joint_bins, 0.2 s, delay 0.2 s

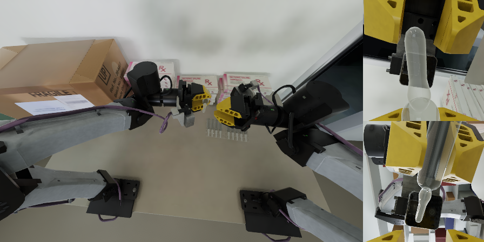R joints 18 67 36 32 -68 91, 232 -74 289, 8 100 0, 0 0 -100, 28. L joints -35 90 55 30 53 80, 281 -41 280, 5 -100 -5, -24 3 -97, 18. Camera 51 9 555, 47 7 -88, 8 -100 -4

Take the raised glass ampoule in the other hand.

128 129 128 129 129 129 76 129 129 143 94 129 67 30
